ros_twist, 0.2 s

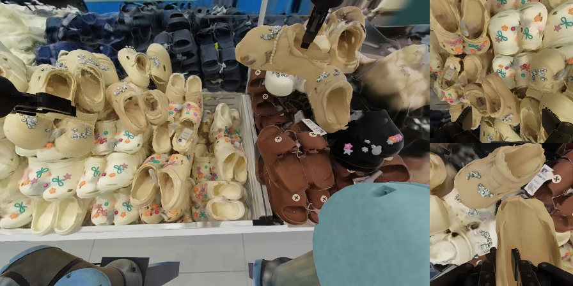R 611 -265 1401, 23 -10 -97, -87 42 -25, 22. L 372 371 1363, 49 1 -87, -1 100 1, 88. Camera 86 -4 1688, 53 0 -85, 1 -100 0

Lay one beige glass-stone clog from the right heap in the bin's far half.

right_twist: {linear: {x: 0.135, y: 0.228, z: -0.062}, angular: {x: -0.26, y: 0.37, z: 1.46}}
right_gripper: {position: 0.000}
left_twist: {linear: {x: 0.000, y: 0.000, z: 0.000}, angular: {x: 0.00, y: 0.00, z: 0.00}}
left_gripper: {position: 0.088}
